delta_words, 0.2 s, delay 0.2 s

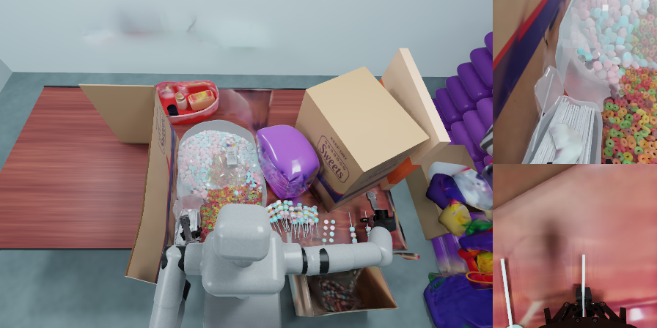R 712 1441 436, 17 95 26, 98 -17 -2, 3. L -268 1360 354, -21 71 67, 96 0 29, 70. Camera 1467, 1 87 48, 100 -2 0

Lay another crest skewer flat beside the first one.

R tipaway 0 open 15 L right 0 open 1
